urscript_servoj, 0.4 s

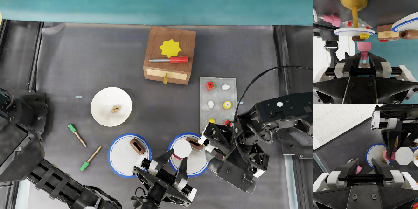R joints 12 -11 30 22 54 -60, -133 -146 169, -37 24 -90, 49 87 3, 39. L joints -34 37 -15 70 86 68, -108 -53 162, 81 -47 -34, 50 87 0, 21. Camera -173 1 787, 29 1 -96, 3 -100 -1
servoj([0.2019, -0.1961, 0.5260, 0.3901, 0.9483, -1.0429]) # right
rq_move(91) # right
servoj([-0.5992, 0.6432, -0.2705, 1.2195, 1.5045, 1.1892]) # left
rq_move(167) # left

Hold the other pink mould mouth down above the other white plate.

servoj([0.3569, -0.1367, 0.5452, 0.1753, 1.0187, -0.9994]) # right
rq_move(88) # right
servoj([-0.5882, 0.6308, -0.2742, 1.2192, 1.5073, 1.2039]) # left
rq_move(255) # left
